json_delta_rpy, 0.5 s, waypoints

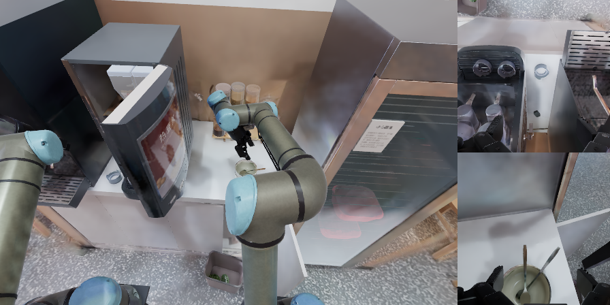R 598 -140 243, -10 -52 -85, -98 17 0, 87. L 371 529 444, 51 1 -86, -2 100 0, 88. Camera -93 -59 969, 69 2 -73, 6 -100 3

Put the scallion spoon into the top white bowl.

{"done": true}
